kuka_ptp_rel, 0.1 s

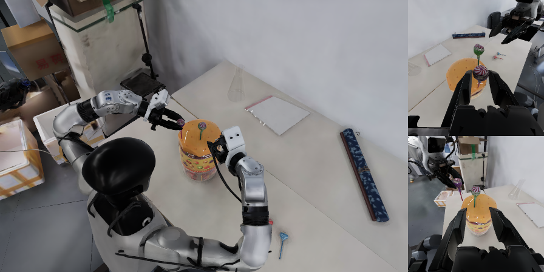R joints -83 -67 33 -5 86 45 33, 305 -15 296, 26 93 -26, 96 -28 -5, 39. L joints 34 110 75 -15 -100 41 -31, 280 112 293, 52 -76 -39, -82 -57 1, 26. Camera -94 -339 947, 46 43 -78, 69 -73 0

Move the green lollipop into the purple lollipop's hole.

R: PTP_REL {A1 0.69, A2 -0.95, A3 -0.41, A4 -0.26, A5 0.01, A6 -0.27, A7 0.93}
R: GRIP(39.6)
L: PTP_REL {A1 0.01, A2 -0.03, A3 -0.04, A4 -0.10, A5 0.01, A6 -0.07, A7 0.00}
L: GRIP(0.0)
